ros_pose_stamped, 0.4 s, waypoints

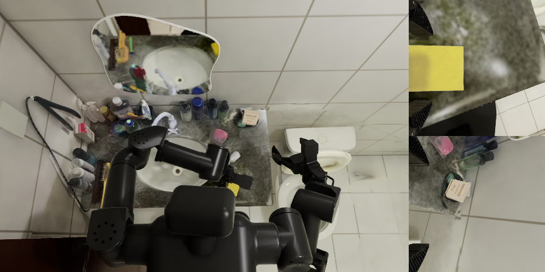R 369 -330 226, 78 22 -59, 27 -96 1, 105. L 234 -105 27, -7 -19 -98, -94 34 0, 92. Camera 22 -18 1318, 33 1 -94, -1 -100 -1
right_pose: {position: {x: 0.3690, y: -0.3304, z: 0.2262}, orientation: {x: -0.883, y: -0.125, z: -0.448, w: 0.060}}
right_gripper: {position: 0.1052}
left_pose: {position: {x: 0.2338, y: -0.1047, z: 0.0272}, orientation: {x: 0.573, y: -0.813, z: 0.060, w: 0.084}}
left_gripper: {position: 0.0919}

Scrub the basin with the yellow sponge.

left_pose: {position: {x: 0.2323, y: -0.1070, z: 0.0159}, orientation: {x: 0.576, y: -0.811, z: 0.060, w: 0.086}}
left_gripper: {position: 0.0520}
